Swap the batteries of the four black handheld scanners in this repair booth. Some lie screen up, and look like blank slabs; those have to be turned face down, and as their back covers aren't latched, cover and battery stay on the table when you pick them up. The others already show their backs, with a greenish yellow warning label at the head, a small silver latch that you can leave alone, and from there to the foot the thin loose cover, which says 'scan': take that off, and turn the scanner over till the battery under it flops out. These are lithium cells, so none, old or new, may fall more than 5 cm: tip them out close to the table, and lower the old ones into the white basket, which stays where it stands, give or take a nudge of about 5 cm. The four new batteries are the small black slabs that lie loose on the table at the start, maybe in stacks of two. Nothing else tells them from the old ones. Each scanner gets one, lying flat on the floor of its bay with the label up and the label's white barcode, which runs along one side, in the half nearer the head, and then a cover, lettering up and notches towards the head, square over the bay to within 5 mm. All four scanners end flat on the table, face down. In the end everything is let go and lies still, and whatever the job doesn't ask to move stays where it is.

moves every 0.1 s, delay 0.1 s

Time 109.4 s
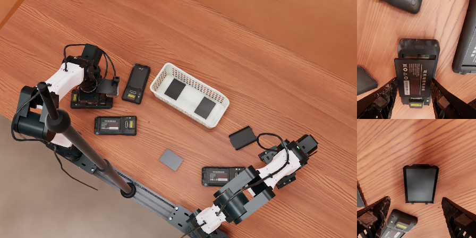C574 R581839303498600500548501412076 L425841372500600501499501400052

R506509498500499499500 L497508498
R505505500 L497505498
R504505500 L497503498
R504506500 L498502498
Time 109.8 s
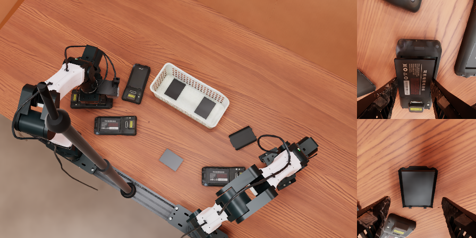C574 R581842302498600500547501412076 L425842372500600501499501400052

R504507500 L498502498
R504507500 L498502498
R504504500 L498501499
R504502500
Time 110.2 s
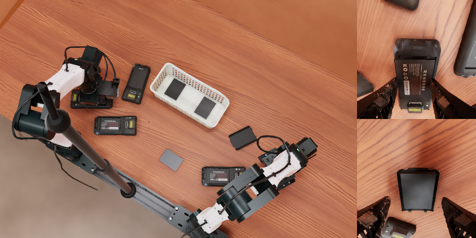C574 R581844302498600500547501412076 L425843371500600500499500400052

R504500501
R505500501
R505500501
R504500500
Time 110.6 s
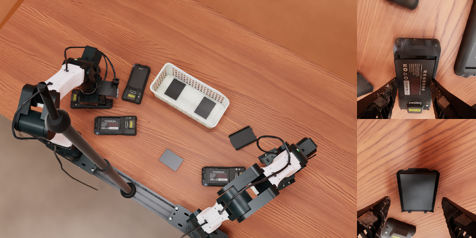C574 R582844302498600500547500412076 L425843371500600500499500400052

R503500500
hold
hold
hold
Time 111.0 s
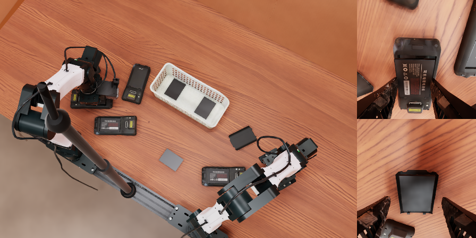C574 R582845302499600500548500412076 L425843371500600500499500400052

R500502500 L500500499
R500505500 L500501499500502500500
R498508499 L500501498
R497507497
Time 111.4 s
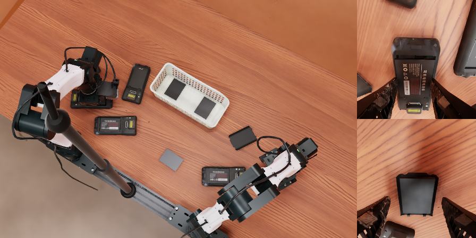C574 R583845303500600500548500412076 L425844371499600500499500400052

R496507497500501501500
R497507498
R497505498
R497503499
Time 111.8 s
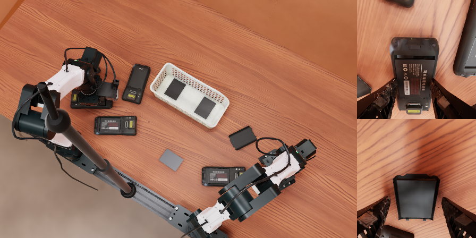C574 R583847302500600501548500412076 L424844370499600500498500400052

R498501499
R498501499
R498501499
R497501500
R497501500
hold
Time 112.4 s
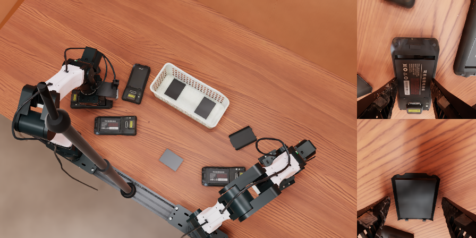C574 R582848302500600500548500412076 L424844371499600500498500400052

hold
hold
hold
L500501500501500500514
L500500500501500500510
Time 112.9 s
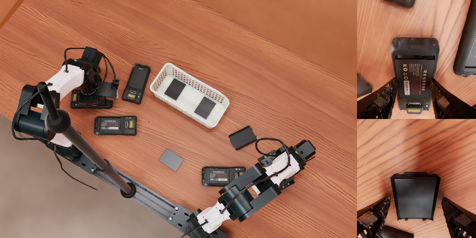C574 R582848302500600500548500412076 L424844371500600500498500400054

L500500499500500500505
hold
hold
hold
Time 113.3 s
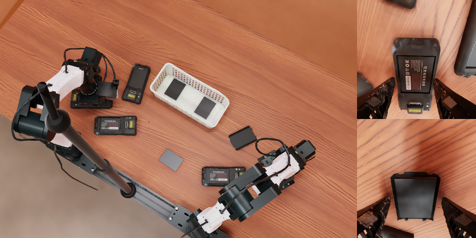C574 R582848302500600500548500412076 L425843371500600501498501400062

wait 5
R501500500500500500469
R501500500500500500469
R501500500500500500486
R500500500500500500494
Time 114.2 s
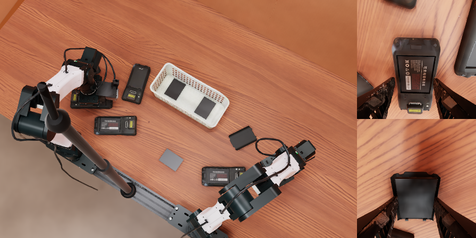C574 R582848302499600500548500412051 L425843371500600501498501400062

R501500500500500500494
R500500500500500500494
R504486504501500498504 L504495505501498499500
R508471508503499496500 L508490511502496499500
R513459512505500493500 L511484517503493499500
R510449519507498491500 L520484523504486498514
R503444523506496492500 L526488524503480498514
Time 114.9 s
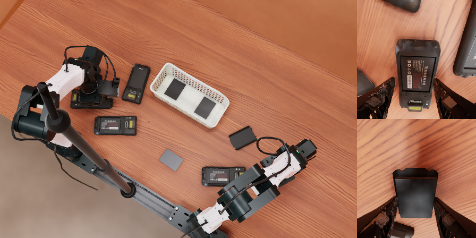C574 R582844302499600500547500412051 L426841372500600502501502400066

R494446525505495494500 L529492521502475498507
R491449526505494495500 L530493521501472498500
R488451526505494495500 L529492521501470498500
R487451527505494495500 L529492521501469498500
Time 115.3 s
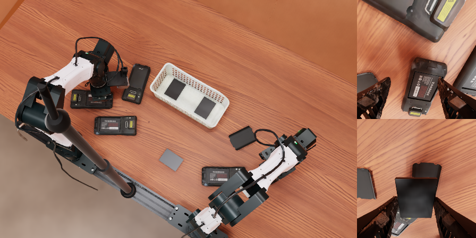C574 R578831307501600501552500415051 L434840377500600502521502402076

R484453529505493495500 L528492520501469498500
R482455530505493495500 L528492520502469498500
R479466532504492496500 L528493520502470498500
R477475534503492498500 L528493520501470498500
